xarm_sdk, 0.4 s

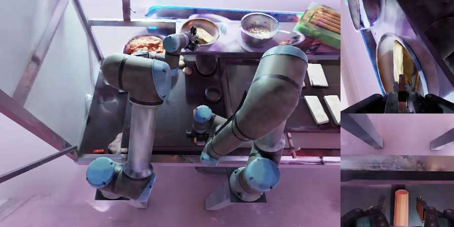R 259 -103 216, 1 -1 -100, 0 100 -1, 52. L 778 -79 494, 75 -41 -51, -34 42 -84, 13. Camera -175 30 1289, 49 2 -87, 2 -100 -1
right.set_servo_cartesian([259.2, -103.0, 216.4, -179.6, 0.7, -179.9])
right.set_gripper_position(505)
left.set_servo_cartesian([778.2, -79.5, 494.0, -121.2, 10.4, -125.0])
left.set_gripper_position(124)

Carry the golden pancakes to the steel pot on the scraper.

right.set_servo_cartesian([259.3, -101.9, 228.3, -179.8, 0.9, -180.0])
right.set_gripper_position(509)
left.set_servo_cartesian([774.2, -73.7, 503.4, -125.7, 11.4, -125.9])
left.set_gripper_position(1)
